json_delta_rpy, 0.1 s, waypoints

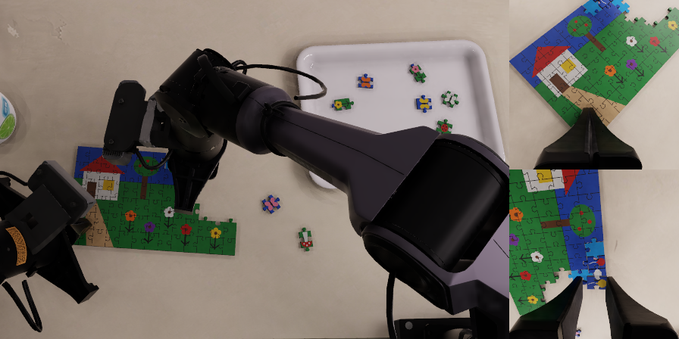R 236 4 36, 1 -1 -100, 99 -15 1, 23. L 149 136 15, 34 -41 -85, -74 -67 3, 0. Camera -6 4 836, 28 -9 -96, 2 -100 9

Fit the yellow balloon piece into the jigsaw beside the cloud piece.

{"right": {"position": {"x": 0.7, "y": -0.7, "z": -3.1}, "rotation": {"roll": 0.1, "pitch": -0.2, "yaw": 3.2}, "grip": 0.16}, "left": {"position": {"x": -4.7, "y": 6.2, "z": -5.0}, "rotation": {"roll": 1.5, "pitch": 1.9, "yaw": 0.4}}}
